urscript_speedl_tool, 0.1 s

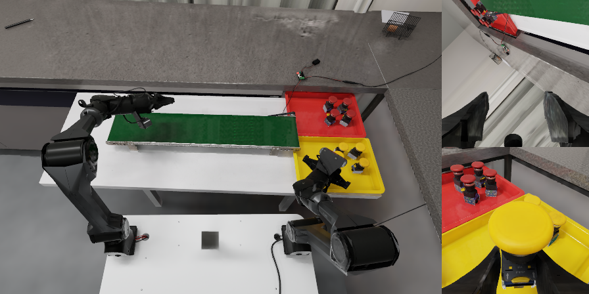R 383 761 376, 66 40 63, 72 -11 -69, 29. L -186 668 572, 85 35 39, -52 68 52, 48. Camera 896, 0 87 50, 100 0 0

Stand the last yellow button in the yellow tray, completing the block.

speedl(in_tool([-0.035, 0.050, 0.125, -0.39, -0.12, 0.48]), a=5) # right
rq_move(225) # right
speedl(in_tool([0.002, -0.004, 0.002, 0.00, 0.00, 0.00]), a=5) # left
rq_move(133) # left
